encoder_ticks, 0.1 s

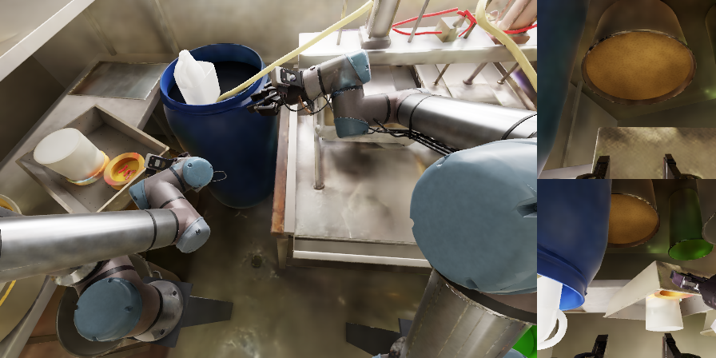R joints 106 -61 92 -154 -30 -52, 573 161 257, 3 91 -41, -100 3 0, 46. L joints 52 -89 145 -131 -37 -107, 438 479 65, 38 72 -58, -89 46 -1, 45. Camera 54 2 703, 50 14 -86, 15 -99 -7
3250,1352,3095,297,1707,1455,46,2640,1031,3695,553,1629,831,45

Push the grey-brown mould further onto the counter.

3251,1353,3094,297,1707,1455,45,2642,1035,3699,545,1629,834,45
